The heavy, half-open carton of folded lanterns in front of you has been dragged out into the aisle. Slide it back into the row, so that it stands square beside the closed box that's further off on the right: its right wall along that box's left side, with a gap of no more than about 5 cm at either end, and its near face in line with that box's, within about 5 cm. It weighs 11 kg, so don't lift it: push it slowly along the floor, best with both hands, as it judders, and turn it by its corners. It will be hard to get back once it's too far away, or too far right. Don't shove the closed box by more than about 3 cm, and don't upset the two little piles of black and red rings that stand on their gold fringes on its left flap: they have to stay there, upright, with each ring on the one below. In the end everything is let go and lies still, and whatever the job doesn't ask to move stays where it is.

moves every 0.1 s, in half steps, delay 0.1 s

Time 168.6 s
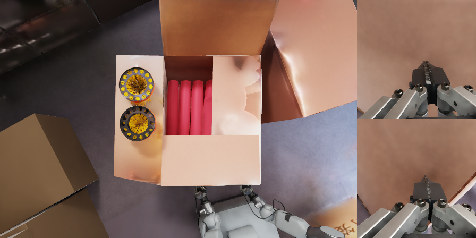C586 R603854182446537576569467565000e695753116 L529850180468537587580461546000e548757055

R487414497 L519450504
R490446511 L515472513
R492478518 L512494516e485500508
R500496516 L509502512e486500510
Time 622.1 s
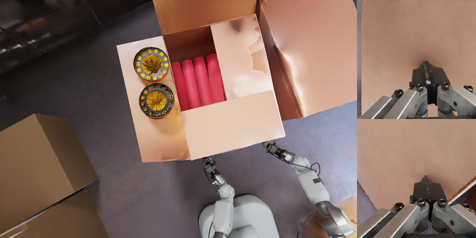C586 R637847247434550556548471583000e691748140 L539844223455539580571461559000e550759097

R509452553511506504500 L526466533510506498500
R511432571516510506500 L535454543512508499500
R514412593519512510500 L542440556514510499500
R516414593519512510500 L546442555514510499500
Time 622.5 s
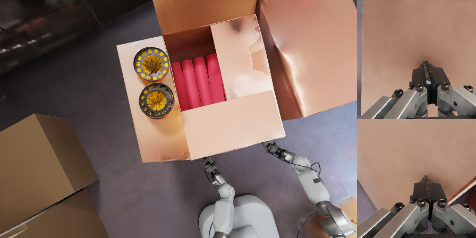C586 R637847247434551555547471583000e691747141 L539844223454539580570460559000e551759097

R518416594518512508500 L548442556514508499500
R519416596518510508500 L548442556514508499500
R516416595519510510500 L548444556514508499500
R512418592519510510500 L542444556515508501500
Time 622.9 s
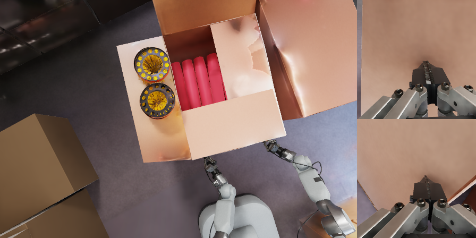C586 R639847249433551555546470584000e690747142 L541844224455539580570460559000e551759097

R500500500500500500500 L500500500500500500500
L500500500500500500500
R500492508 L504494507
R500492510 L503494505
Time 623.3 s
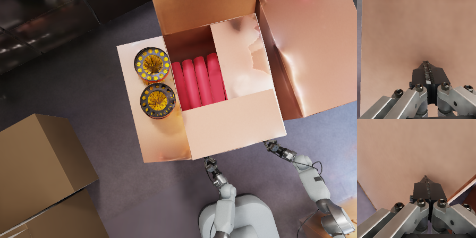C586 R639847249433550555546470584000e690747143 L541844224454539580570460560000e552759098

R500492510 L503494505
R500492508 L503494505
R502498501 L504500499
R503502497 L504506493
R504506493 L504510489
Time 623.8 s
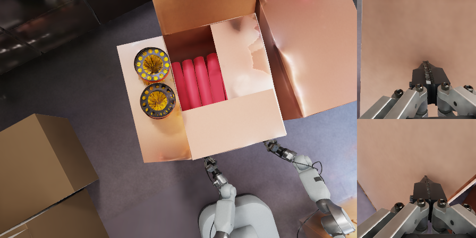C586 R639847249433550555546470583000e690747143 L541844224455538581570459559000e552759098

R506510490 L503512487
R505514486 L502516483
R504516483 L502516483
R502516481 L502516483
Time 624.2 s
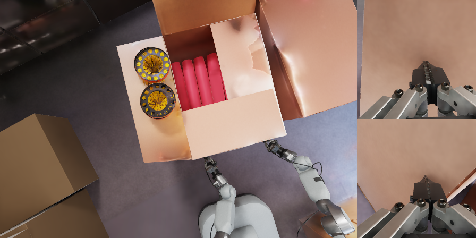C586 R640847248433549556547469583000e690747142 L542845222455538581570459558000e553759097

R502514483 L501512485
R501512487 L502508489
R500510490 L501506494
R500508492 L501504494
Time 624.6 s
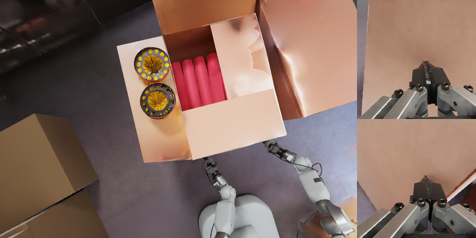C586 R640848247434549556547469583000e690747142 L542846221455538581570459559000e553759097

R498506492 L501504494
R498506492 L501504496
R499504494
R499504494
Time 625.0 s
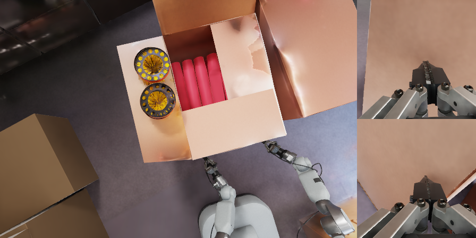C586 R640849246434550556547470583000e690747142 L542847220455538580570459559000e553759096

R499502496
hold
hold
hold
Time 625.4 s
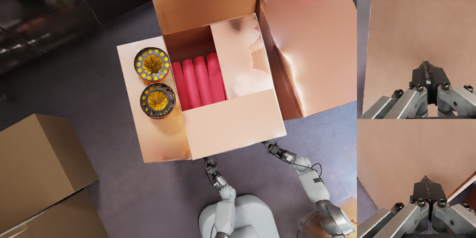C586 R640849246433550556547470583000e690747142 L542847220455538580570459559000e553759097

hold
R495490505 L495496505
R490480509 L490492511
R494474516 L494486518
R500478518 L499482521499500502500
R505482519 L508478523
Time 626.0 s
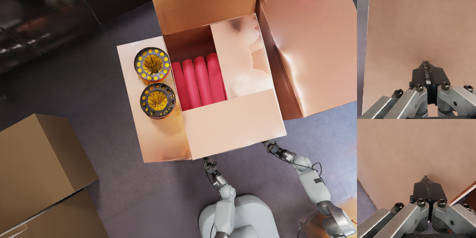C586 R638846247433550555546470584000e692747141 L541845222454539580570460560000e553759097

R506480523 L514476523
R507464539505504505500 L517472527506504501500
R509448555510508506500 L520466532510506500500
R509450553512508505500 L520468530510506500500
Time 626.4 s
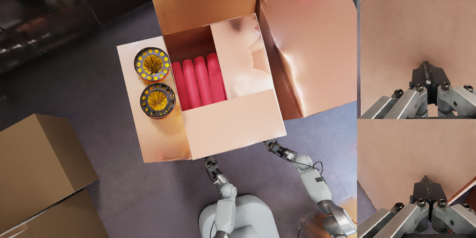C586 R639845248433551554546471584000e692746141 L542844224454539580570460560000e552759098

R511432571516510506500 L529456543512508499500
R514410591519512510500 L536442555514508499500
R516414593519512510500 L538442555514508499500
R516416595519512510500 L540444554512508499500
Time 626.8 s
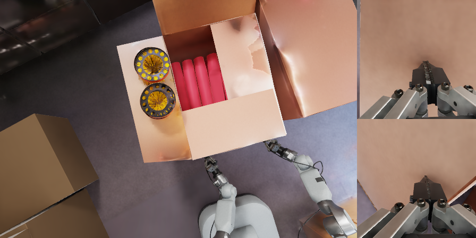C586 R639845249433551554545471584000e691746142 L542844224454539580570460559000e553759098

R519416596519512510500 L542444556512506499500
R516416595519510510500 L540444556515506501500
R514416591519512510500 L538444555515508501500
R508418586517512510500 L531446552513508501500
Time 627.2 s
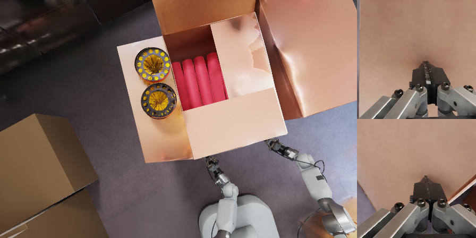C586 R641844251433550554545470584000e690745145 L544843225454539580569459560000e554758099

R501436566514510509500 L520456540511506502500
R500450553512508507500 L514466532509506502500
R500450551512508507500 L514466532509506502500
R500460543510506506500 L510472526506504501500
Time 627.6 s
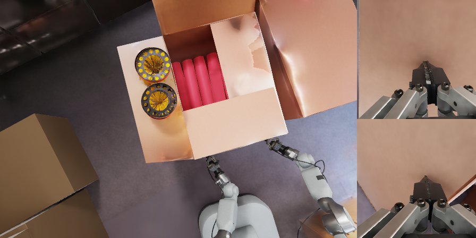C586 R641844251432550554545470584000e690745145 L544843225454538580569459560000e554758100

R498468535507506504500 L507478521504504501500
R499474529505506503500 L504482518
R498476527505504503500 L504484518
R497480521505504503500 L501486514502502501500
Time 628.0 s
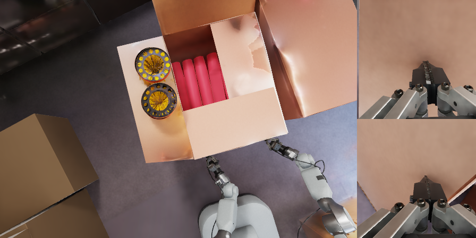C586 R641844251433550554545470584000e690745145 L544843225454538580570459559000e554758099

R496484519505504503500 L501490512
R497488515 L500492510
R496490511503502503500 L498494507
R496494507500502502500 L497496505500500500500
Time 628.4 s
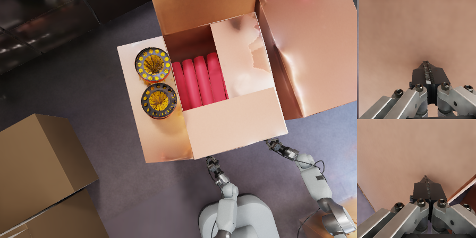C586 R641844251433550555546470584000e690745144 L544843225454538580570460559000e554758099

R497498505 L495498503
R495498505 L495498503
R495496505 L495498503
R495496505 L495498503
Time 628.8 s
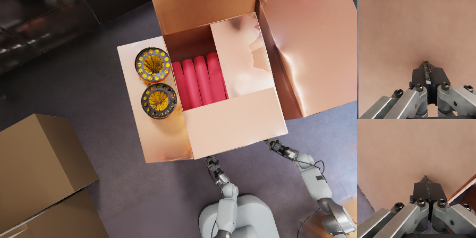C586 R641844251433549555546470583000e690746144 L544843225454538580570460559000e554758099

R495496505 L495498503
R495496505 L495498503
R497496505 L495498503
R497496505 L495498503
R495496505 L495498503
R495496505 L495498503
R495498505 L495498503
R497496505 L495498503
R495496505 L495498503
R495496505 L495498503
R495496505 L495498503
R497502495 L492506492
R498508482 L489512478
R499502486498498500500 L489516480
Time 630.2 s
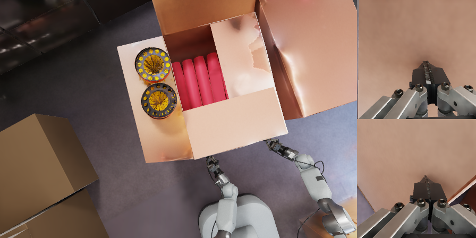C586 R640845249433549555547470583000e691746144 L544844224454537581570459559000e554758099

R505492497 L492516492498498500500
R508480517 L500498508
R504480518 L509484519
R503482520 L512478524
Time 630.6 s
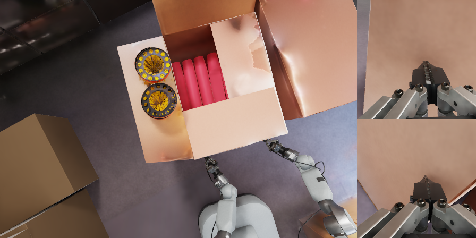C586 R640844249432550554545471584000e692746143 L543845223453538580569460560000e555758099

R504478524 L514476525
R507462539507504502500 L517472527504504501500
R509448553512508505500 L520466532508506500500
R511430571516510506500 L527454543512508499500
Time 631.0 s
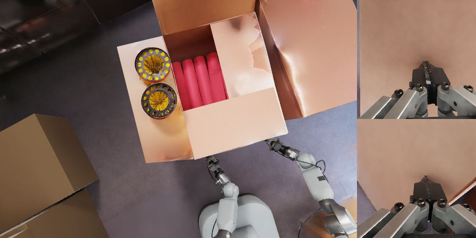C586 R640842251432550554545471584000e692745143 L544844225453539579569460560000e555758100

R513410589519512510500 L535442553514508499500
R516412591519512510500 L538444555514508499500
R517416590519510510500 L540444554514508499500
R518416592519512510500 L542444556513508501500
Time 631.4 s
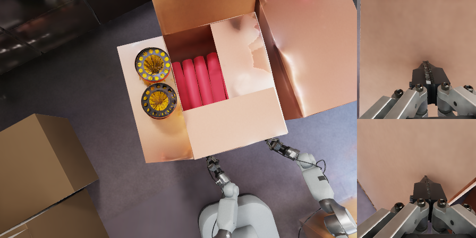C586 R641842251432550553544471585000e692745144 L545844225453539579569459560000e555758101

R516418593518512508500 L540446554513506501500
R510418586517510510500 L533446554513508501500
R510418586517512510500 L533446554513510501500
R508436570514512509500 L527456543511508502500
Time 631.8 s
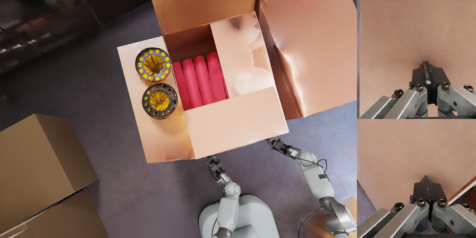C586 R642842252431551552543471585000e691744146 L546843225452539579568460561000e554757103

R505450556512510507500 L520466534509508502500
R505450556512510505500 L520466534508508500500
R505460548509508504500 L517474529506506501500
R505468538507508504500 L514478523506506501500
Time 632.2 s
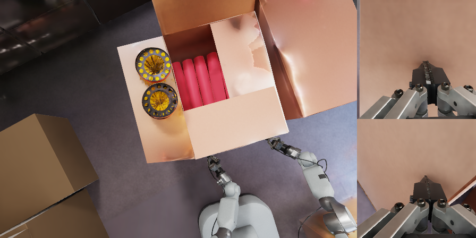C586 R642842252431550552543470585000e691744146 L546843225452539579568460561000e554757103

R504474532507508504500 L511482520504504501500
R503476530505506505500 L510484518
R504480526505506503500 L508486515
R504484524504506501500 L507490513
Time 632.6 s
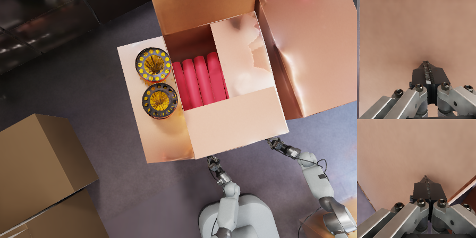C586 R642842252431550553544470585000e691744146 L546843225452538579569460561000e554757103

R503488520502504501500 L505492511502502500500
R504490516 L504494509
R503494512 L502496508500502500500
R502498510500504500500 L501498504
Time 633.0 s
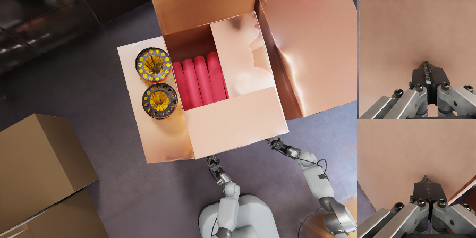C586 R642842252431550553544470585000e691744146 L546843225453538580569460560000e554758103

R502498510 L501498504e509502494
R502496510 L501498506e509502496
R502496510 L501498504
R502496510 L501498506
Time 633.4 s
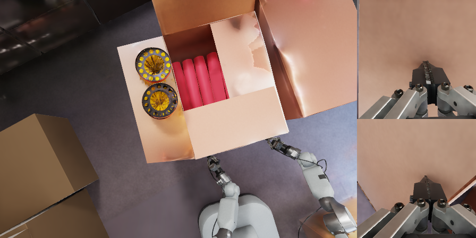C586 R642842252431550553544470585000e691744146 L546843225453538580569460560000e555758102

R502496510 L501498506
R502496510 L501498506
R502496510 L501498506
R502496510 L501498506
R502496510 L501498506
R502496510 L501498506
R502496510 L501498506
R502496510 L501498506
R502496510 L501498506
R502498510 L501498506
R504502499 L498506492
R505508486 L495512481
R503502487 L490516482498500500500
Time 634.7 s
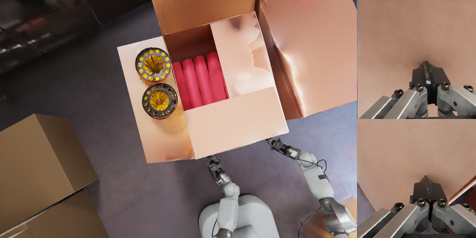C586 R642843251432550554545470584000e692745145 L546844224454537580570459559000e555758102

R501492496 L486516491
R501480512 L494498508
R502480518 L504486516
R505480519 L512476524
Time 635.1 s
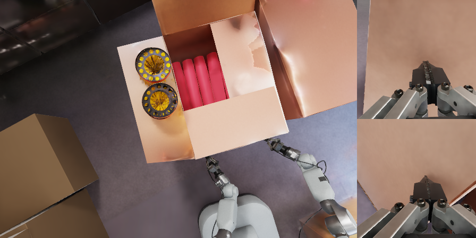C586 R641841250432550553545471585000e694745143 L545845224453538579569460560000e555758101

R506478523 L516476525
R505462540507502502500 L519472526504502499500
R509448553512506505500 L522468532508504500500
R511428571516510508500 L529456543512508499500
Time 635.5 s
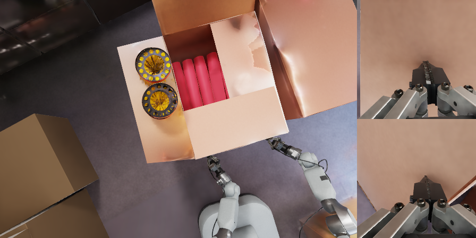C586 R642840252432551553544471585000e694744144 L546844225452539579568460561000e555758102

R511410590519512510500 L535444553513510501500
R513412589519512510500 L538446555512508499500
R516414591519512510500 L540446554512508499500
R516414593519512510500 L542446556513510501500
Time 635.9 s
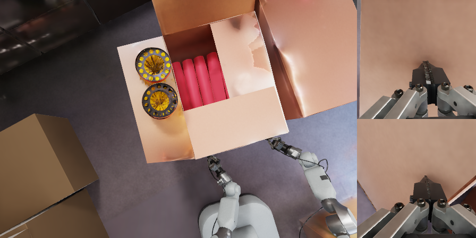C586 R642840252431551552543471585000e693744145 L546843226452539578567460562000e554757104

R516416593519510510500 L542448556513510501500
R510418586519510510500 L535448553513508501500
R505418583517512510500 L531448552513508501500
R501434564514510509500 L518458541511506502500
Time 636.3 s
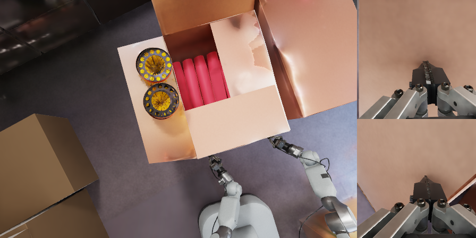C586 R644839254431550553543470585000e692743147 L548843226452539579568460561000e554756106

R498450550512508507500 L514468532509504502500
R498450550512508507500 L514468532509504502500
R497460540510506506500 L508474527506504501500
R497468532507504504500 L505480521506504501500
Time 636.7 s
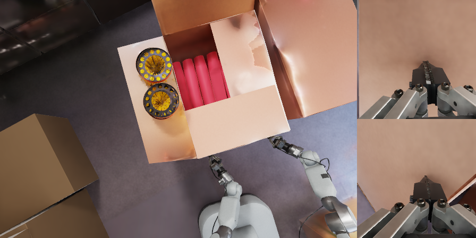C586 R644839254432550553543470585000e692743147 L548843226452539579568460561000e554756106

R496474526505504505500 L504484518504502501500
R495476524505504505500 L502486516
R496482519505504503500 L501488512
R496484517 L498490511
